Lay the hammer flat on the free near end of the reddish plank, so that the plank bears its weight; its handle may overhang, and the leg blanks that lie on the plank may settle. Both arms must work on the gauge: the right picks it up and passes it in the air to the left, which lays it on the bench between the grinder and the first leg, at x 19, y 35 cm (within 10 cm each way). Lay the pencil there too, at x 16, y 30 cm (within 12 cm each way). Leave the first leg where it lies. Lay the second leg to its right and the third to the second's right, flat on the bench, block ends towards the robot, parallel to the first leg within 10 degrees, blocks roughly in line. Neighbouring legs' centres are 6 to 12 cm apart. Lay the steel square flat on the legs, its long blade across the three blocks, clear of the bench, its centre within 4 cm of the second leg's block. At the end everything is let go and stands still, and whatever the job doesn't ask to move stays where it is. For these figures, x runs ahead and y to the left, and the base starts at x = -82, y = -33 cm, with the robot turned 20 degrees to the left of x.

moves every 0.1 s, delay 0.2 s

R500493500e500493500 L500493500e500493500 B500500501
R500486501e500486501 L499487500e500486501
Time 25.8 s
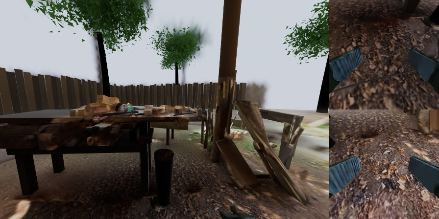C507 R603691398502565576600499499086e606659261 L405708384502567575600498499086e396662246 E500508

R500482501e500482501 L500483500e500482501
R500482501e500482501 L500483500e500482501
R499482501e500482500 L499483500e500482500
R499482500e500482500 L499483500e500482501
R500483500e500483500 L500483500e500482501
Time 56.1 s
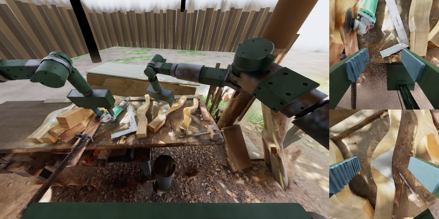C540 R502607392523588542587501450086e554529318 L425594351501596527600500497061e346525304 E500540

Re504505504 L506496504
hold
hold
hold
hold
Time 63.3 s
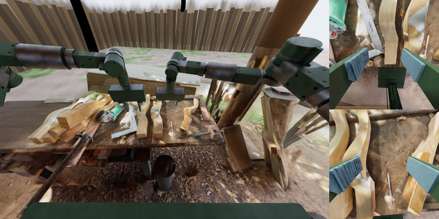C540 R512603387503589546600501492078e588530326 L462596363500598519600499503061e384519321 E500540

R564487497497512500500 L559515511496498500500
R563487496498512501500 L559517510495498500500
R563488496498512501500 L557521508497499500500
R563489496498512500500 L554526504
R554490497498511500500 L545526501499501500489
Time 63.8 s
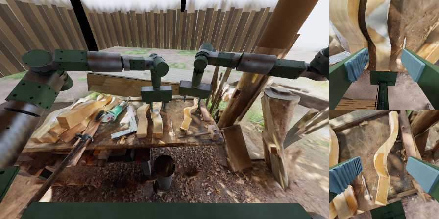C540 R547597384512591540595501469078e613524322 L494604370499599511600500507061e419525327 E500540

R544491497498508501500 L536524499499501500489
R529494498499505501500 L523517498500500500494
R518496499499504500500 L514510498
R508498499 L507504500
R502499500
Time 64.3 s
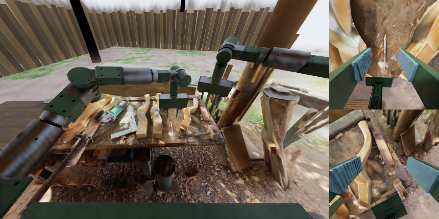C540 R570593382517592535589500455078e629522316 L513615370499599510600500506049e439535325 E500540

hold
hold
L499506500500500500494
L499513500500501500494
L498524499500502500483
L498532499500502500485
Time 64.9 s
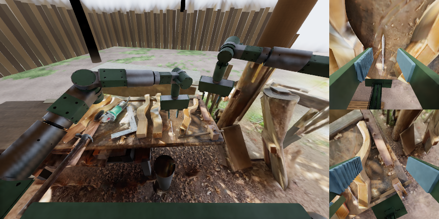C540 R571593382518592534589500454078e630521316 L514618370499599510600500506044e441537325 E500540

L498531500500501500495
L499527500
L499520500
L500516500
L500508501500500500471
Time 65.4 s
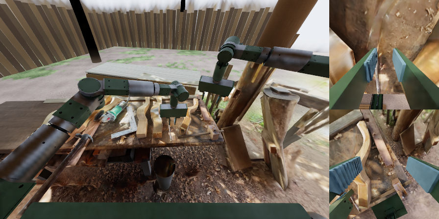C540 R571593382518592534589500454078e630521316 L513633370500599511600500503029e440544327 E500540

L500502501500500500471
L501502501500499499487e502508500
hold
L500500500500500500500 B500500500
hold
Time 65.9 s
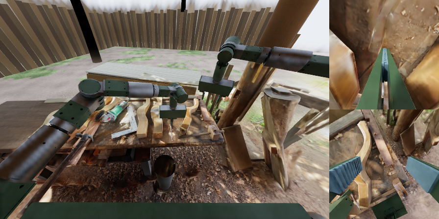C540 R571593382518592534589500454078e630521316 L512634370499599511600500503000e440545327 E500540

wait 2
L500493500
L500486500
L501481495500501500514
L502478489500503500514
L502474483500505500530
L503471478500506499525
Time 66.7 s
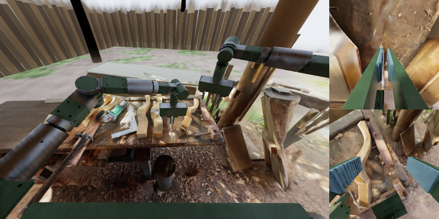C540 R571593382518592534589500454078e630521316 L513628368499599511600501502011e439541327 E500540

L502478483500504499519
L501486491500502500509
L501494496
hold
hold
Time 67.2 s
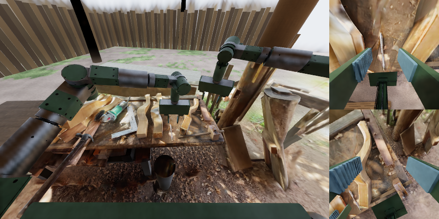C540 R571593382518592534589500454078e630521316 L514618360501599510600500495048e436533326 E500540

hold
L498506501500499500494
L497512501500497500494
L496522502500495500483
L495531503500493500485
L497530502499496500495
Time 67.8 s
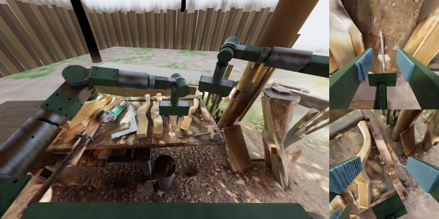C540 R571593382518592534589500454078e630521316 L513621360500599510600500498038e436534326 E500540

L498526501
L499520500
L500516500
L501508500500500500472
L500502500500500500472
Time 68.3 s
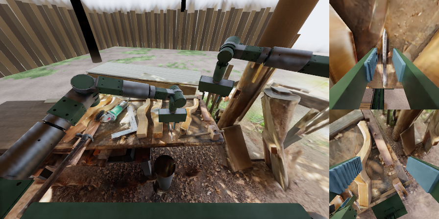C540 R571593382518592534589500454078e630521316 L511635361500600510600500503028e436541328 E500540

L500500500500500500488
L500499500500500500493
L500500500500500500493
L500500500500500500493
L499494500
L498489500
L496475500
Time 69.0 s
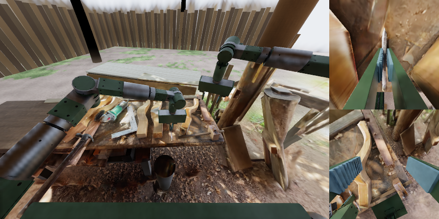C540 R571593382518592534589500454078e630521316 L511636361500600510600500503008e435541328 E500540

L494464501
L493460501
L493461501
L496472501e493490499
L498483500
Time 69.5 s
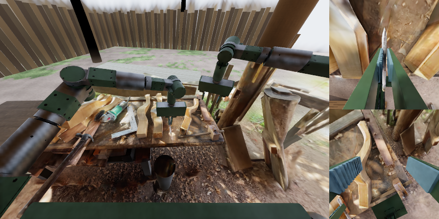C540 R571593382518592534589500454078e630521316 L509620361500600510600500502008e432534327 E500540

L498493500
hold
hold
hold
hold
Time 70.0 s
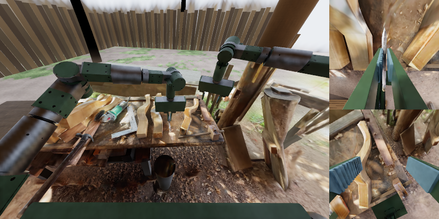C540 R571593382518592534589500454078e630521316 L508614361500600510600500503008e430531327 E500540

L496496500
L491492500
L478487502
L467483504
L453488509
L443494514
L439497516
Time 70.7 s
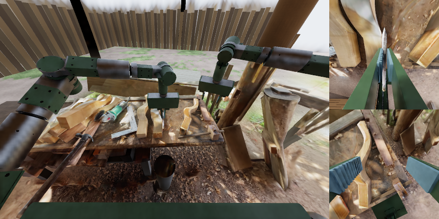C540 R571593382518592534589500454078e630521316 L496608363500600510600500502008e419527327 E500540

L438499516
L438499516
L438499515
L438499516
L438500516
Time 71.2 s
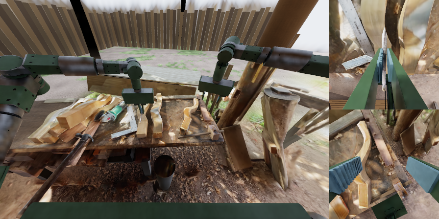C540 R571593382518592534589500454078e630521316 L464607371500600510600500502008e390527327 E500540

L439503515
L441506515500500500493e462504486
L457521511e473508490
L472533507
L487539502
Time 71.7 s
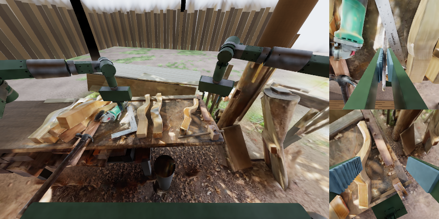C540 R571593382518592534589500454078e630521316 L432610380499599510600500502008e369531321 E500540

L496542500
L500536499
L500528499
L500520500
L500515500
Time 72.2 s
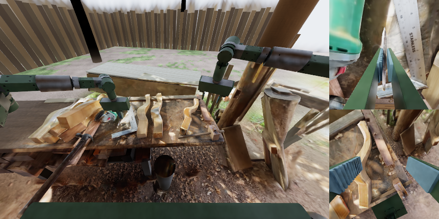C540 R571592382518592534589500454078e630521316 L427628381499600510600500502008e364540322 E500540

L500508500500500500519
L500502499500500500519
L500500500500500500509
hold
hold
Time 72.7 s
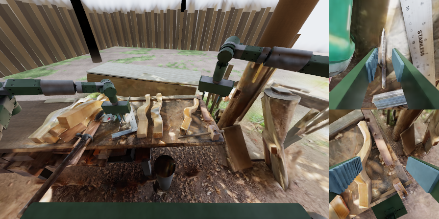C540 R571592382518592534589500454078e630521316 L427634381499600510600500502026e364543323 E500540

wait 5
R495502501 L500494500
R490505502 L500489500
R479511505 L500476500
R469515508 L500465500
R458521510500499500494 L502461498
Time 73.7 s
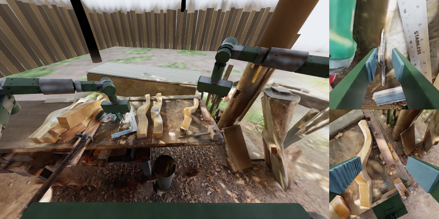C540 R568594383518592534589500454078e626522318 L427631381500600510600500502026e364541322 E500540

R451525511500499500494 L503460495
R455523509 L503471494501504500500
R462519507 L504483493501509499500
R475512505 L505487490501517499509
R485507502 L506486487502524499509
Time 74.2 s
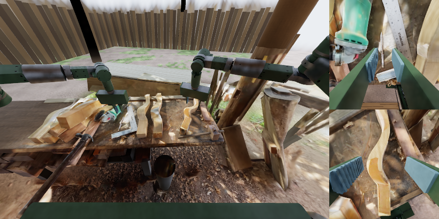C540 R547605389518592534589500454074e608528325 L428614379500599511600500497026e363533319 E500540

R494503501 L509487482502528499510
R498501500 L511488479502530498508
L511489477502531498510
L511489476503531498508e488496491
L511489477503530498510e490495492
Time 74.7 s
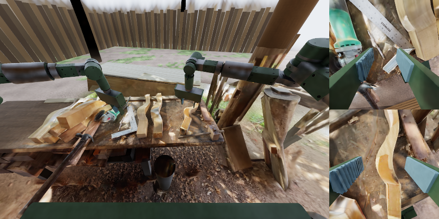C540 R541608390518592534589500455074e601531327 L433607369508599511585499448046e357532316 E500540

L511488477502530499508
L509490480502525499507
L508493484501520499505
L505495490501514499500
L503497494501508499500
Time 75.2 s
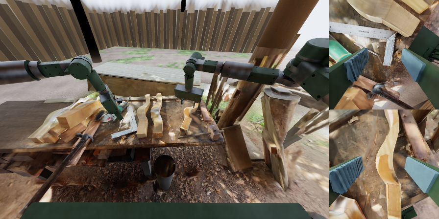C540 R541608390518592534589500455074e601531327 L438602357517598509546500411062e353532313 E500540

L501499497500503500500
hold
hold
hold
R501506502
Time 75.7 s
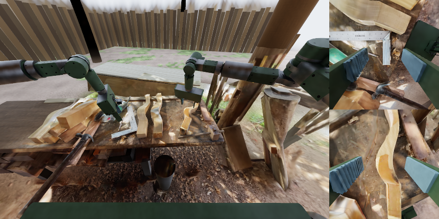C540 R541608390518592534589500455074e601531327 L439600355518598508536501407063e352532312 E500540

R501512503
R500522505
R500531507
R501530505
R501526503
R501521503
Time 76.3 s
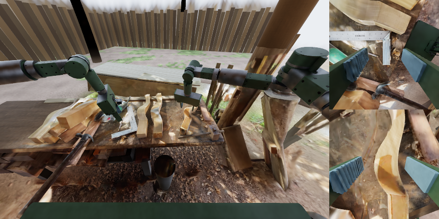C540 R541618392518592534589500454074e600537329 L439600355518598508536501407063e352532312 E500540

R501516502
R501508501500500500460
R500502500500500500460
R500500500500500500460
R500499500500500500460
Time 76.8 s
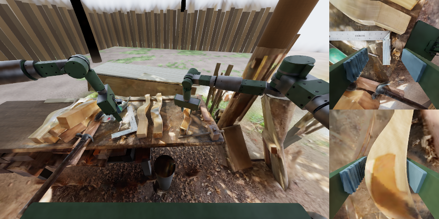C540 R542627393518592534589500454053e600542330 L439600355518598508536501407063e352532312 E500540

R500499500500500500460
R500500500500500500460
R500495500
R500489500
R500480500
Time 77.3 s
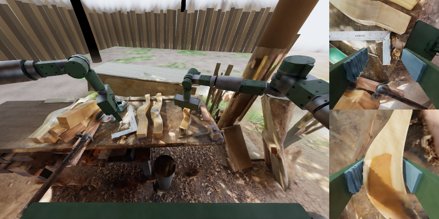C540 R542627393518592534589500454050e600541330 L439600355518598508536501407063e352532312 E500540

R500473500
R500478501
R500485501
R500492500
R500497500
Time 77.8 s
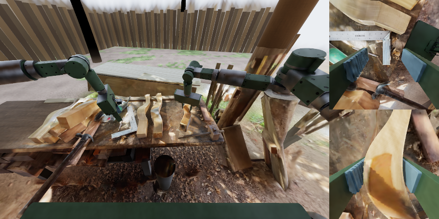C540 R541617393517592534589500454049e600537329 L439600355518598508536501407063e352532312 E500540

hold
hold
R495499500500498500490
R489499500500496500490
R477500499500491500490
R467500499500486500490
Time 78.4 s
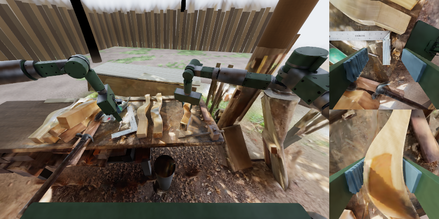C540 R540616393517592534590500456049e599536328 L439600355518598508536501407063e352532312 E500540

R455500499500482500490
R447500498500479500490
R450502497500479500490
R458503498500481500490
R471508499500488501490
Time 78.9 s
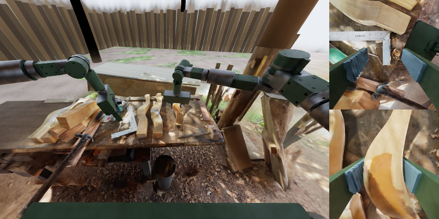C540 R519616393506592538599500486049e589538329 L439600355518598508536501407063e352532312 E500540

R480512499500494501490
R490517499
R496522500
R499519500
R500513499
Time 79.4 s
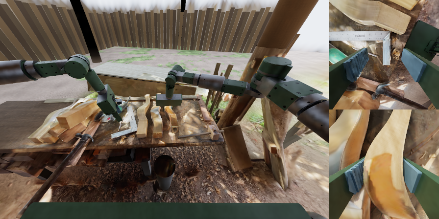C540 R507622393498592538600501503049e582543329 L439600355518598508536501407063e352532312 E500540

R500506500500500500522
R500502500500500500522
R500500500500500500514
hold
hold
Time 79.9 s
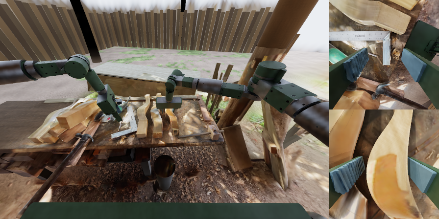C540 R507626393498592538600500503070e582546330 L439600355518598508536501407063e352532312 E500540

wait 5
R500494500 L502506500
R500489500 L505513500
R500476500 L509525499
R500465500 L512535500
R508462494501500500500 L509529500
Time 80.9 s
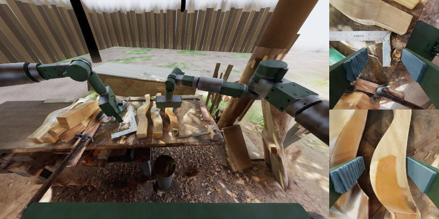C540 R506623393498592539600501503070e583544330 L441605355518598508536500407063e353534313 E500540

R517463488502500499500 L506519499
R533474480504499499500 L503508499
R544485472506499499500
R551489470506499498500
R551490469506499498500
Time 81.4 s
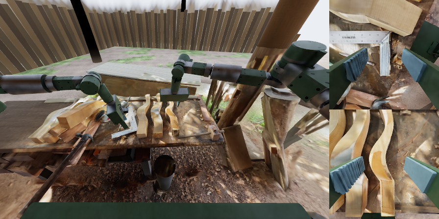C540 R513607387498591541600500505070e592532328 L444615355518598507536500407063e355538316 E500540

R551491468506499498500
R551491468505499498500
R551491468505499498500
R551491468506499498500e544477472
R551491468506499499500e544478469
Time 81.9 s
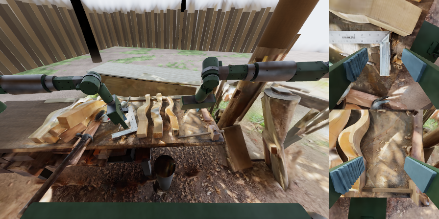C540 R543602367501586551600495507070e622521318 L444615355518598507536500407063e355538316 E500540

R550490468506499499500
R549491468506499498495
R548491469506499498495
R541492473504500499500
R534494478504500499500
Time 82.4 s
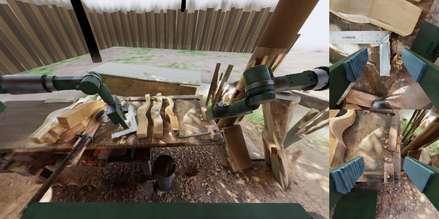C540 R569598348502579561599491509067e645512302 L444615355518598507536500407063e355538316 E500540

R523496486
R513497492
R506498497
R502499499e500495496
Re498495498
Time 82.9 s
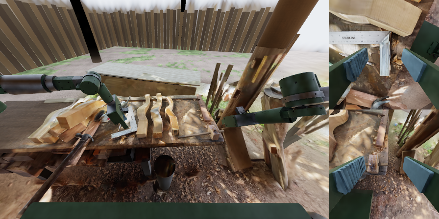C540 R583596340503576565599489508067e658512289 L444615355518598507536500407063e355538316 E500540

hold
hold
hold
L501507500
L501514500
L502525499500501500489
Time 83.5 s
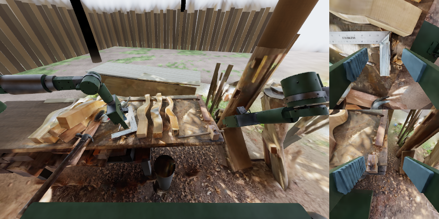C540 R583595340504576565599489508067e658511288 L444616355518598507536500407063e355539316 E500540

L503533499500501500489
L503532499
L502528499
L501521499
L501516500
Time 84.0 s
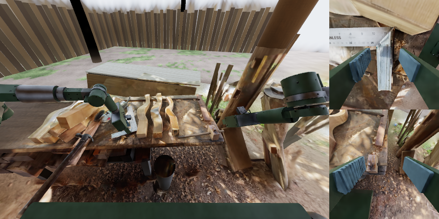C540 R583595340504576565599489508067e658511288 L445628355518598508536501407053e356545318 E500540

L501508500500500500460
L500502500500500500460
L500500500500500500462
L500500500500500500462
L500500500500500500462
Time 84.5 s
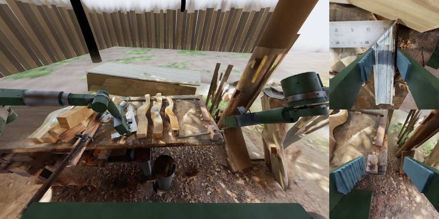C540 R583595340504576565599489508067e658511288 L446636354518598507536500407039e356549319 E500540

L500494500
L499488500
L498474500
L497461501
L497457501e498471493
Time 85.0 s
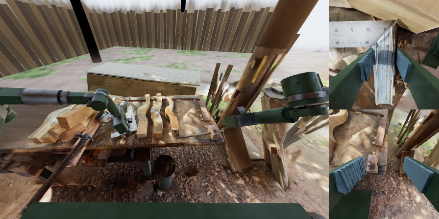C540 R583595340504576565599489508067e658511288 L446632354518598507535500406039e356547319 E500540

L497458501e498471492
L497470501
L498482501
L499491501
L500497501
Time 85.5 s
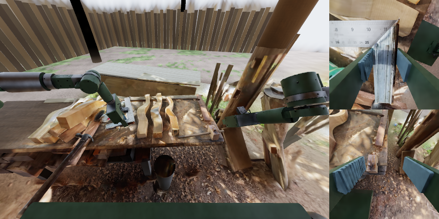C540 R583595340504576565599489508067e658511288 L444613354518598507535500406038e355536316 E500540

hold
hold
L506500500500497500490
L512500501500495500490
L527499502500489500490
L540499503500482500490
